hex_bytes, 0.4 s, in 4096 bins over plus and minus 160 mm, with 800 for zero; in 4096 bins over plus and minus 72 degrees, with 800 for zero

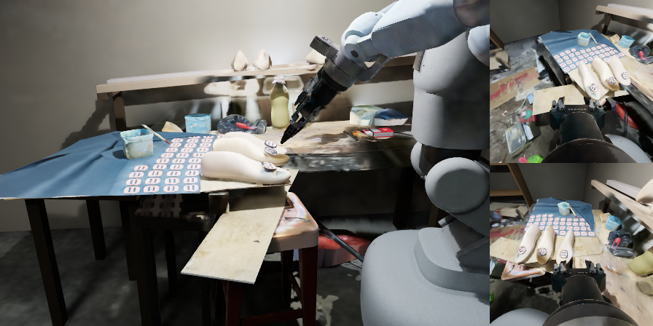R 187 300 1362, -63 77 1, 0 -1 100, 62. L 107 281 913, -51 82 27, 46 0 89, 62. Camera 463, 0 36 93, 100 0 0

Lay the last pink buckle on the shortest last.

80289E6B48317FE7CB650800800800800800800643
